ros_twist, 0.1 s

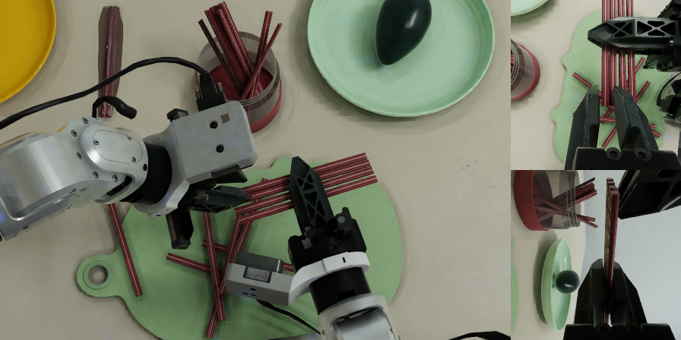R 305 -47 105, 96 29 -1, 1 1 100, 3. L 284 6 118, 16 -64 -75, -97 -24 1, 14. Camera 26 -20 833, 36 2 -93, 0 -100 -2

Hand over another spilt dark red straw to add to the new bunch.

right_twist: {linear: {x: 0.000, y: 0.000, z: 0.000}, angular: {x: 0.00, y: 0.00, z: 0.00}}
right_gripper: {position: 0.000}
left_twist: {linear: {x: -0.010, y: 0.052, z: 0.064}, angular: {x: 0.01, y: -0.03, z: 0.01}}
left_gripper: {position: 0.021}
